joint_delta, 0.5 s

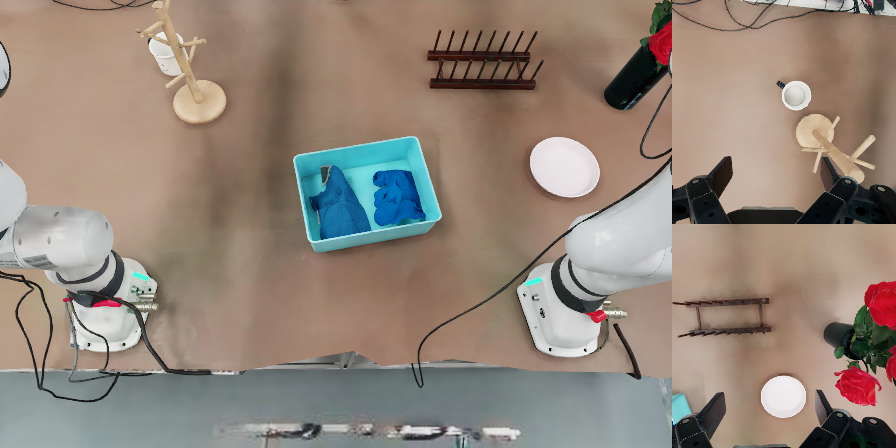R joints -1 12 -7 -77 1 86 -6, 598 -601 450, -5 0 -100, -3 -100 0, 88. L joints -2 5 2 -89 -2 98 -3, 607 540 437, 8 -3 -100, 7 -100 3, 88. Camera -282 10 1094, 39 0 -92, 1 -100 1

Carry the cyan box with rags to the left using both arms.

R534382519287496597535492 L507367509318503547514500
